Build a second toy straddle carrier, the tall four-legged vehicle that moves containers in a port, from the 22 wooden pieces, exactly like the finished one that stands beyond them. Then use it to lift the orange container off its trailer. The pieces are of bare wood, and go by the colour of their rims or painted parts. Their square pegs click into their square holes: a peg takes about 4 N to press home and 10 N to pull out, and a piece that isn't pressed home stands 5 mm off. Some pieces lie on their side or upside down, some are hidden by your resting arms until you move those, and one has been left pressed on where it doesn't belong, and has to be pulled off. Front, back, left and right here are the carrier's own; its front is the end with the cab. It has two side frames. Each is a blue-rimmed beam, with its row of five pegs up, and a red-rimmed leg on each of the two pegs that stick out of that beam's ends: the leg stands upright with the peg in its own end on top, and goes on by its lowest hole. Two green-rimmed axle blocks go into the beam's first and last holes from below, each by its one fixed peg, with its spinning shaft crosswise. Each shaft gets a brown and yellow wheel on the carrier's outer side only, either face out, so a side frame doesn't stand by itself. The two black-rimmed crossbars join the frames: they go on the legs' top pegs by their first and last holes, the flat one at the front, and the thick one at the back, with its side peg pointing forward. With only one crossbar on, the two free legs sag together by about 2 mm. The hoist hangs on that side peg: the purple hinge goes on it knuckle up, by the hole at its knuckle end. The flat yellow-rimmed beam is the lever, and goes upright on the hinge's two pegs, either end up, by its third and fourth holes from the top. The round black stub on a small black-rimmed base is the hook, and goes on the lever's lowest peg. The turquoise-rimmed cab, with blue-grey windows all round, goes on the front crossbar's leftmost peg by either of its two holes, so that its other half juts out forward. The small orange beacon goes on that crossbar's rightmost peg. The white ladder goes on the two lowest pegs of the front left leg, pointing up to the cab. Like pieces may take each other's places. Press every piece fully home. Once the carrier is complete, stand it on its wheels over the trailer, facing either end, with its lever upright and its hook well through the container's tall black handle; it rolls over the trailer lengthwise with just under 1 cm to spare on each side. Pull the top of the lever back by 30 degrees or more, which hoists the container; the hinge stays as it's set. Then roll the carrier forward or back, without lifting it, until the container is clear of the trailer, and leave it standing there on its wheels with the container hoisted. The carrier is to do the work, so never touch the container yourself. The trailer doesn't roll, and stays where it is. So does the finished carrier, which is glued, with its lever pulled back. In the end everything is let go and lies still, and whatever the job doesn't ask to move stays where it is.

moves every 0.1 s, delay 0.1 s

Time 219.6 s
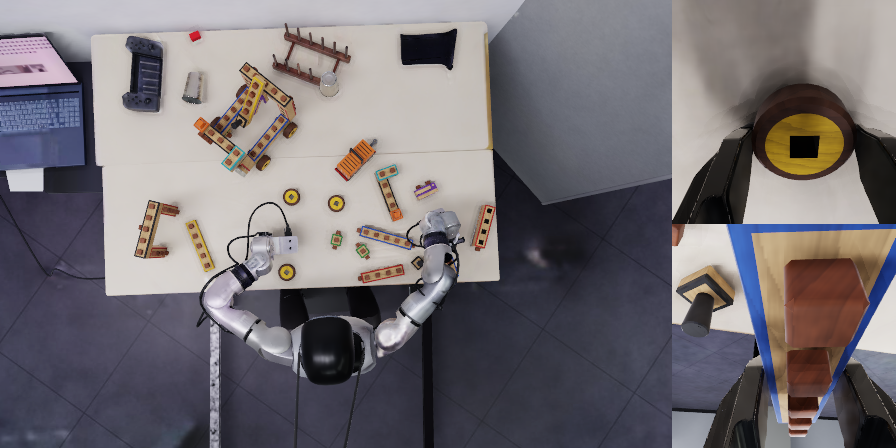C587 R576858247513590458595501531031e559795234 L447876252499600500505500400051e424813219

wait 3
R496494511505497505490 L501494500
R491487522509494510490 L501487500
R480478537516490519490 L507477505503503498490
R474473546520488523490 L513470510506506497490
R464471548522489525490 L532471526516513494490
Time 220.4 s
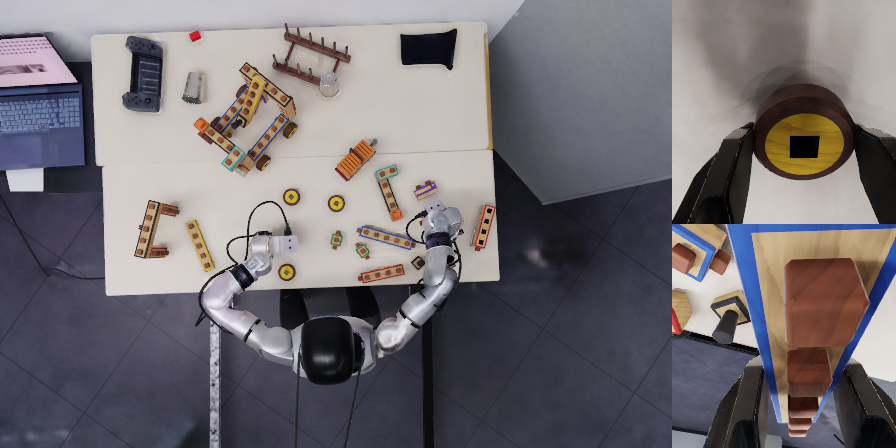C587 R570851258497597475591513540031e559792233 L448870254500600504503504400051e424812219

R455470547523489525490 L548475539524520491490
R448467543523491526490 L557473544530523489490
R443465540523493527490 L560468544531523488490
R443461538523495527490 L561461538531521487490
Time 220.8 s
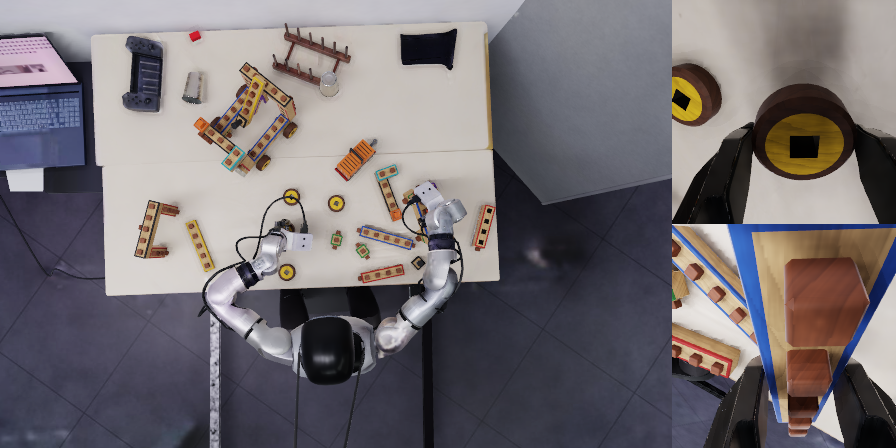C587 R552840275467594502579526556031e558788232 L469862269519592534479538410051e427812223

R443458536524497528490 L561456535531520486490
R442454534525499529490 L558447530532517484490
R441453532525501529490 L558443525532516483490
R441457527523501528490 L553436519532514482490
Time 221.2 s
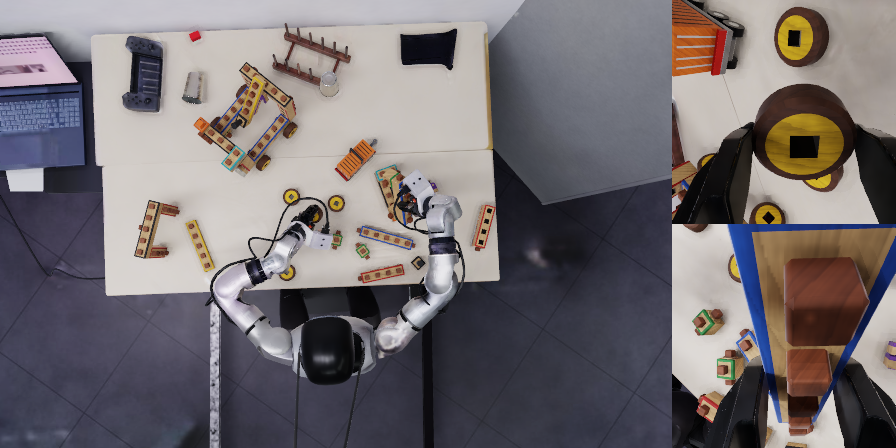C587 R535826286441576528571532563031e560788231 L489847279544569557474571434051e431814226

R444462522521502527490 L551431515532513481490
R455471516517502522490 L540440512527510483490
R463474511514501517490 L533451510522508486490e512507507
R475480506509499511490e504511501 L520470510514504492490
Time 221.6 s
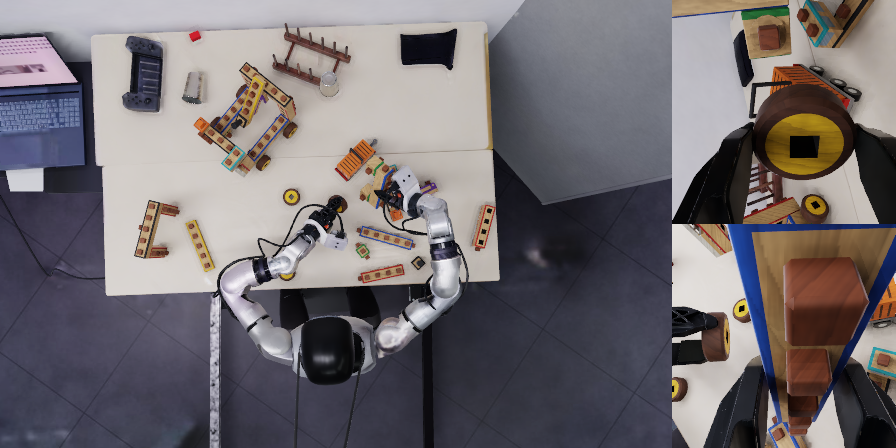C587 R522820291429556541566536566031e562790230 L504830282562542567482590460051e435816229

R485486503505498507490e502510502 L511484511507501497490
R492489501503498503490 L504491507504500499490
R493487502504499502490 L502492503
R495491501503499502490 L501492501
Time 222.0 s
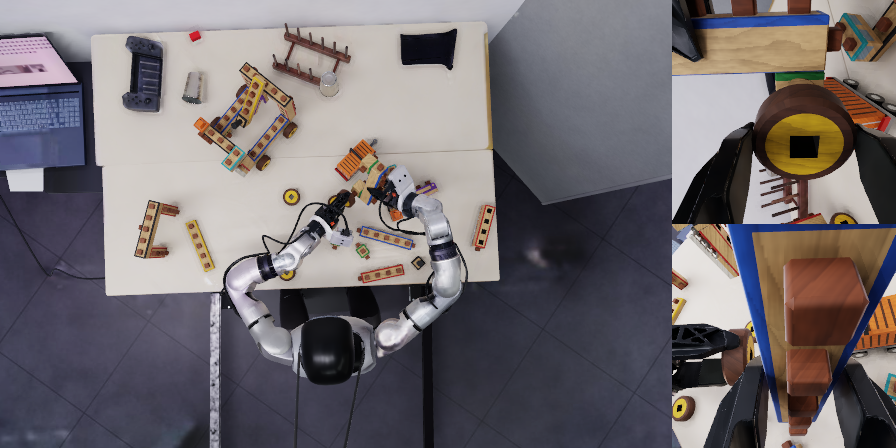C587 R521819292427554542566536566031e563792230 L505829285563538568484592463051e437817230

R494492500503498503490 L501493500
R495494500502498502490 L501494500
R496496499 L501493500
R499499500 L501494500
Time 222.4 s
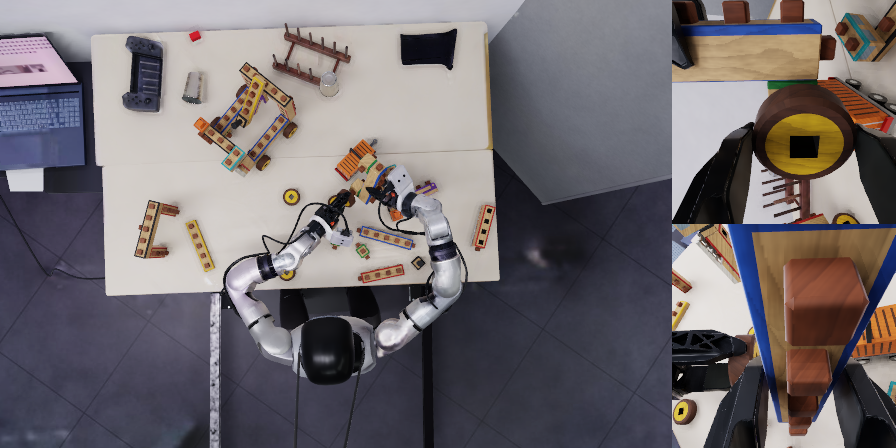C587 R520817292426552542564536568031e563792230 L505829285563538568484592464051e437817230

L501495500
L501496500
L500498500
hold
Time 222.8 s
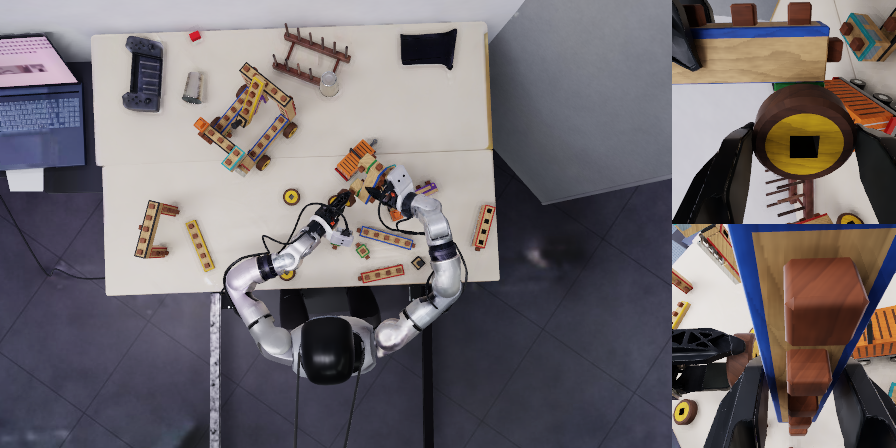C587 R520817292426552542564536568031e563792230 L505827285563537568484592465051e437817230

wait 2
L501501501
L502503503499500499490
L502503503
L501502502
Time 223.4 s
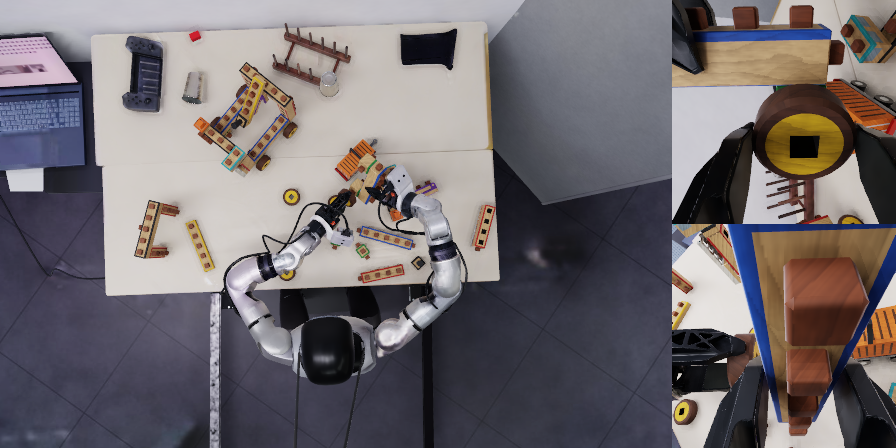C587 R519817292426552542564536568031e563792230 L506827285563537568484592465051e437817230

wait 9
L500501499
L501501499
hold
hold
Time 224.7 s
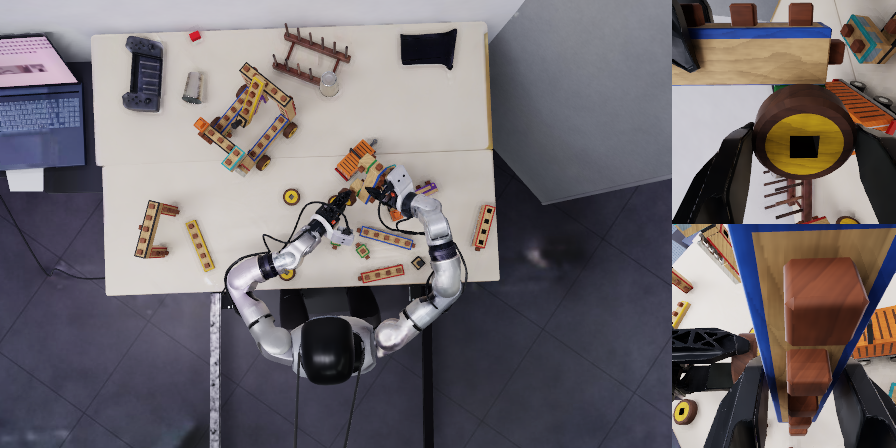C587 R519817292426552542564536568031e563792230 L506828285563537568485592464051e438817230

L501501499
L502501500
L502502501
L502502502
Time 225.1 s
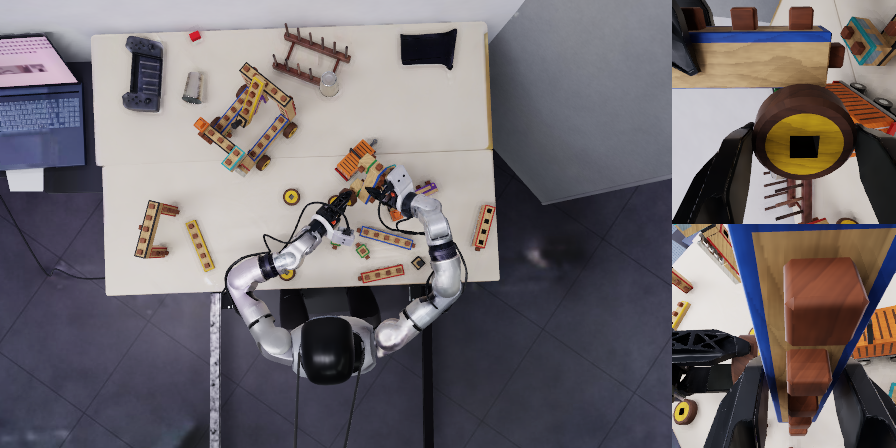C587 R520817292426552542564536568031e563792230 L507828285564537568485592464051e438817230

L500501503
L500501503
L501501503
L501501503
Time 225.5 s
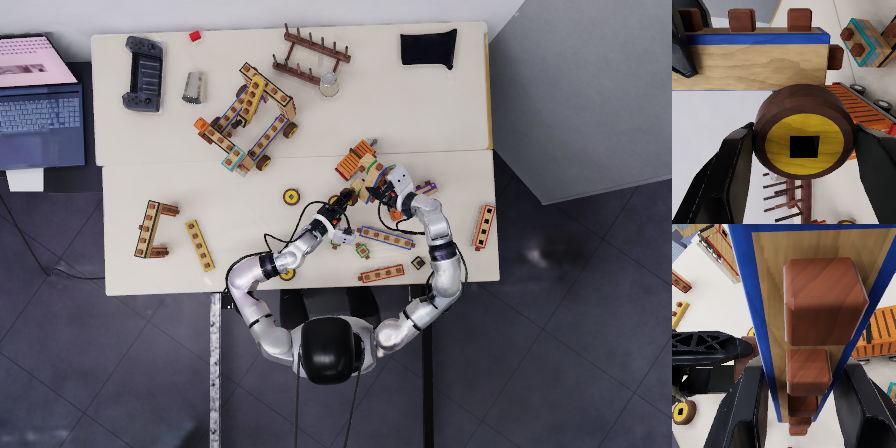C587 R520817292426552543564535568031e563792230 L507828286563537568486592464051e438818231

L502502503
L502502503
L502501502
hold
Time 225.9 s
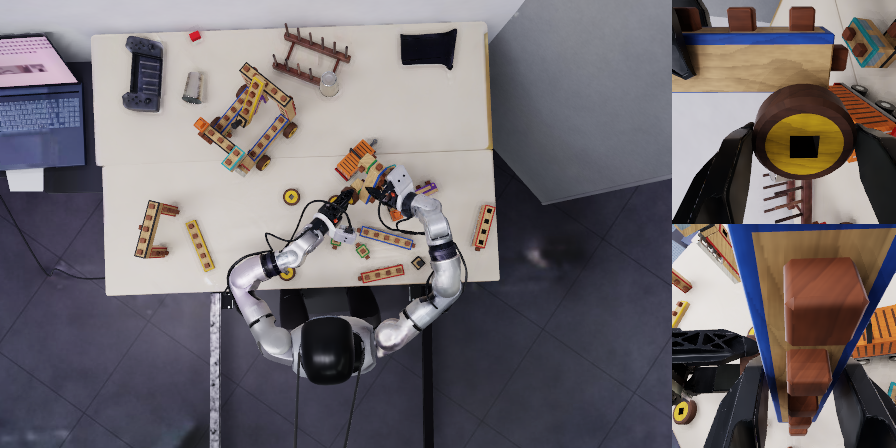C587 R520817292426552543564535568031e562792230 L508829286563537568486592464051e439818231

hold
hold
R496498498500499502490 L502502502
R492496496500498503490 L503503503
R490495494499497503490 L503503503
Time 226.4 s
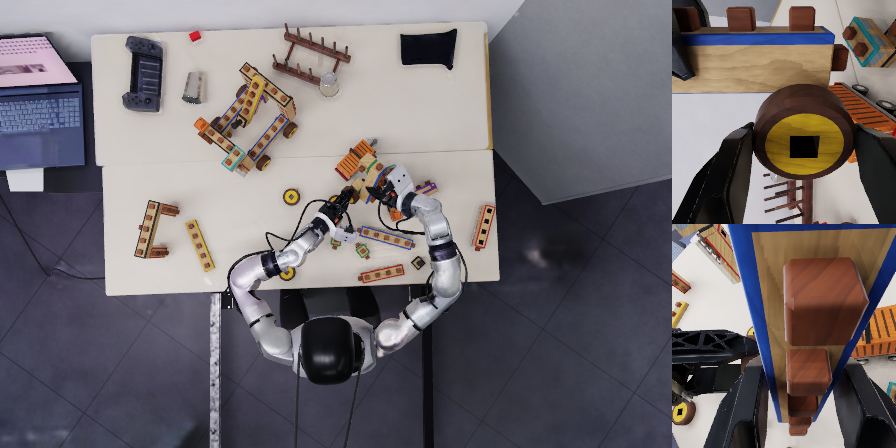C587 R520817292427552544565535567031e563792230 L508829287563537568485592464051e440818231

R488493493499495504490 L503504501
R489494493499495504490 L502503501
R490494494500496504490e500504502 L501502500
R490494495500496504490 L500502500
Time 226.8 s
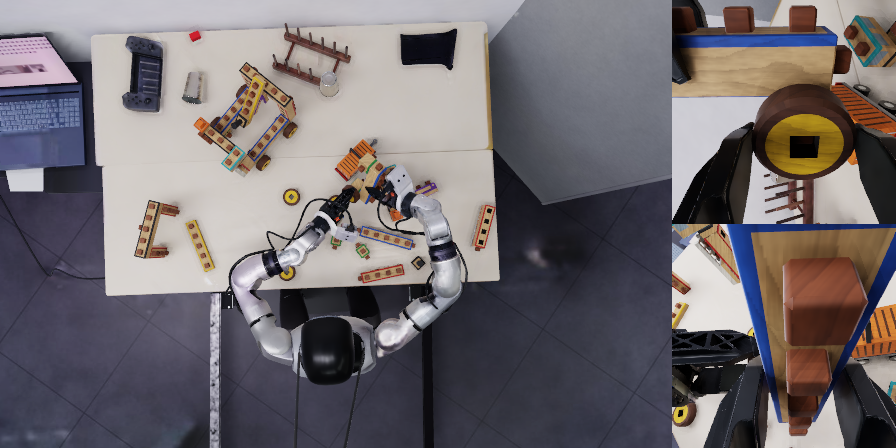C587 R520817292426552543565536567031e563792230 L508829288563536569485592464051e440818232

R490494494500496503490 L501502500
R494496497500497501490 L500502500
R498498499500498501490 L499501500
R501499500500499500490 L497499497
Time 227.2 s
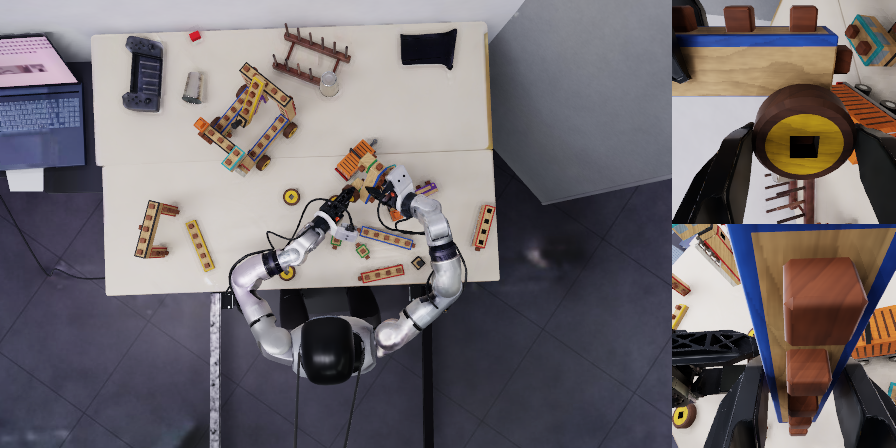C587 R520817292426552543565536567031e563793230 L508829288563536569485592465051e440818231

R502500500 L495498495
L497498495
L498499497
R502501502 L499499499
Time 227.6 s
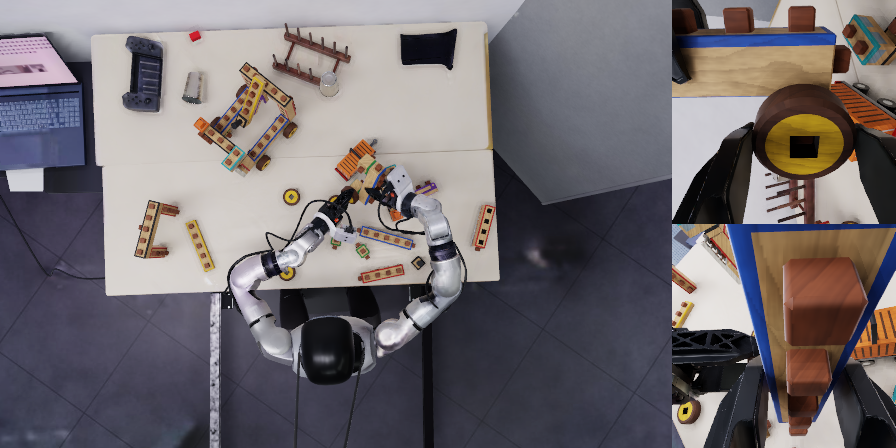C587 R519817292425551541563537569031e563793230 L508829287563537568484592465051e439818231

R502501502
R502500502
R502500502
R502500502
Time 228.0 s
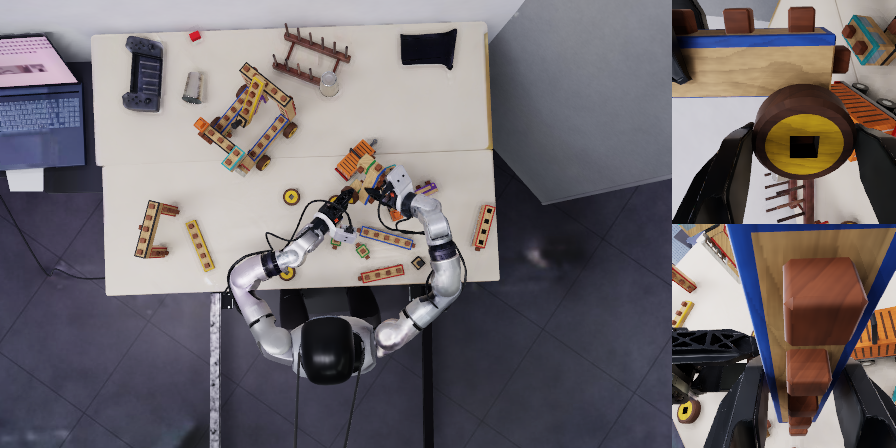C587 R519817292425551541563537569031e563793230 L508829287563537568485592464051e439818231

R503501501
R503501501
R503501501
R503501501
R502501501
R502501501
R502501501 L500500500500500500522
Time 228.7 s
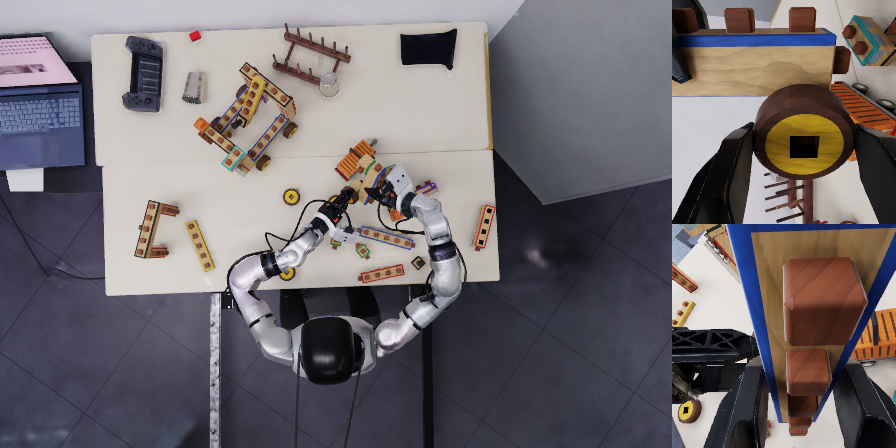C587 R519816292424551541562537569031e563793230 L507829287563537568485592464051e439818231

R502501501 L500500499500500499522
L500500500500500500518
R498501498 L499499502
R498501498 L499498502
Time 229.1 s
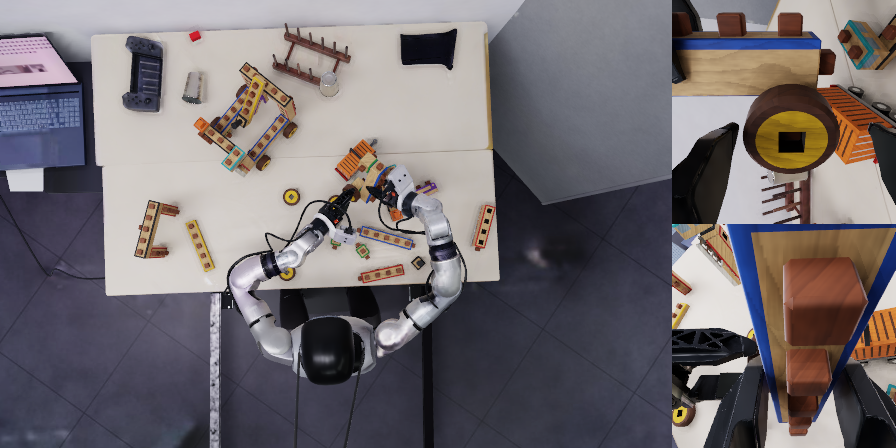C587 R520816293426551543564535568031e563792230 L508829286564537567485592463072e439818231

R498501498 L499498502
R498501498 L499498502
R498501499 L495496496
L490494491
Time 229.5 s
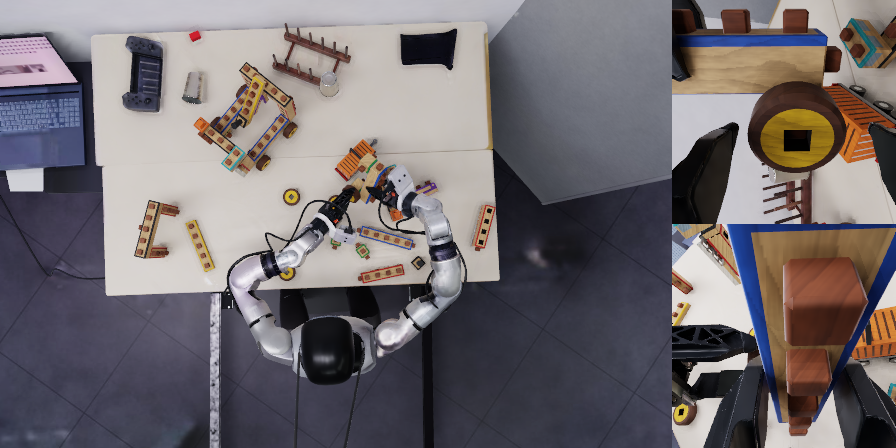C587 R520817292426551543564536568031e563793230 L507829286563537568485592464072e438817230

L485492480
L482493474
L475507465490503506500
L472522459482505511500
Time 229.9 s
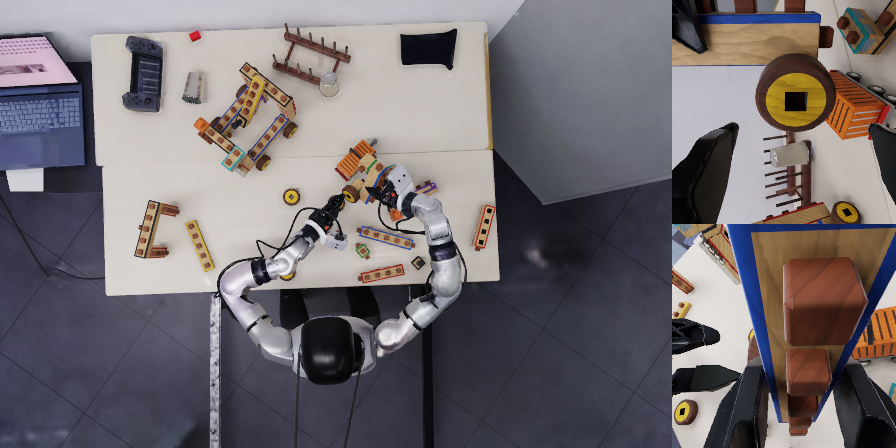C587 R519817292425551542563536568031e563793230 L499827279562540568483591462072e431815225

L469534455475506514500
L469539453473507515500
L468540453472507516500
L467541452471507516500
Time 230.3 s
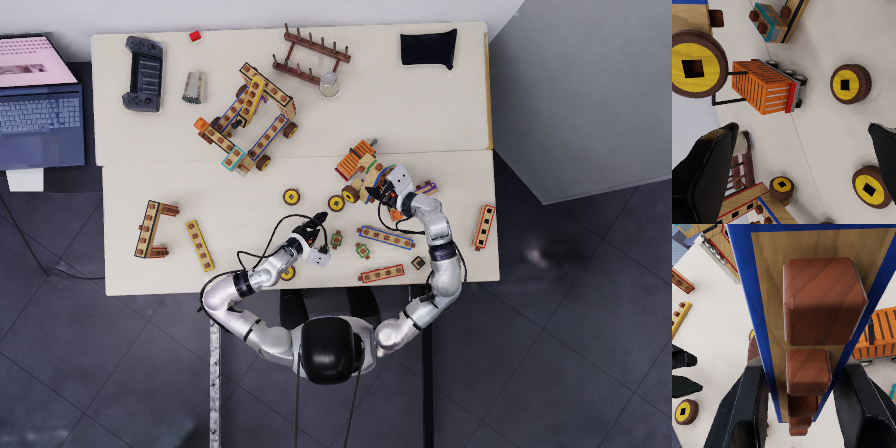C587 R519817292425551542563536569031e563793230 L484840264553571546463568437072e422811216

L466542452471506516500
L465543451471506517500
L464544451470506517500
L462543451470506517500
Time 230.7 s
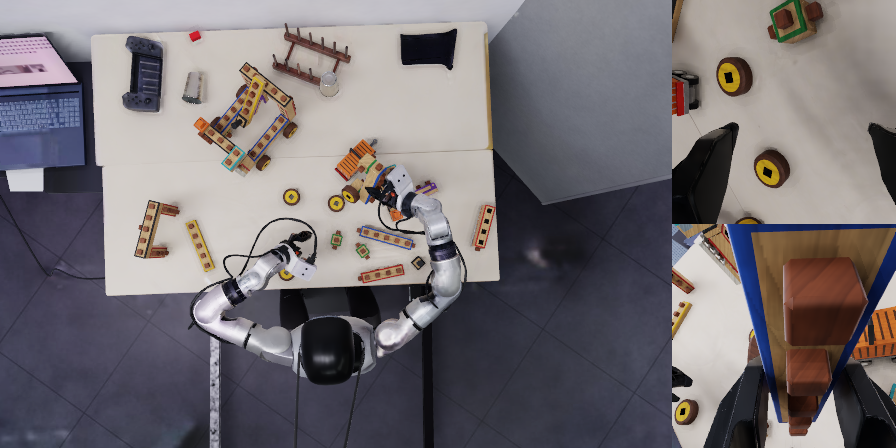C587 R519817292425551542563536569031e563793230 L473851250540589521449540424072e419808211

L464539455472505515500
L467535460475504514500
L475527469481503511500
L480521475485502509500
